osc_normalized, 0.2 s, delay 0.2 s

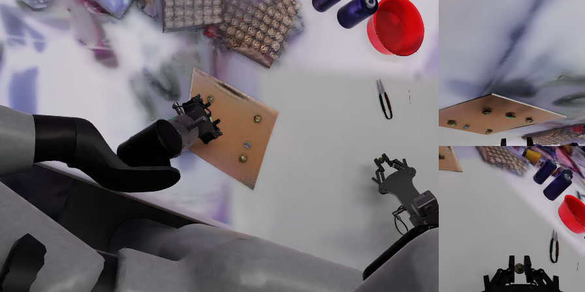R 348 -391 63, 71 56 -44, 71 -52 48, 13. L 305 36 59, 51 -45 -73, 65 76 0, 31. Camera 77 242 867, 20 -28 -94, 27 -90 33

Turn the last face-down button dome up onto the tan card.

[-0.016, 0.127, 0.011, -0.153, -0.095, 0.133, 0.82, 0.001, 0.044, 0.018, 0.000, 0.000, 0.000, 0.09]
